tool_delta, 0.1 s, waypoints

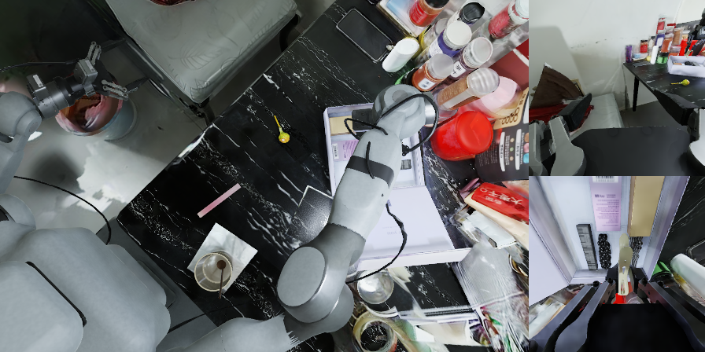R 302 1101 218, 23 97 10, -11 -7 99, 20. L -297 1047 380, 81 28 51, 53 1 -85, 100. Camera 1197, 0 100 10, 100 0 0

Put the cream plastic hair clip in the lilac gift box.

R496494525500502495480
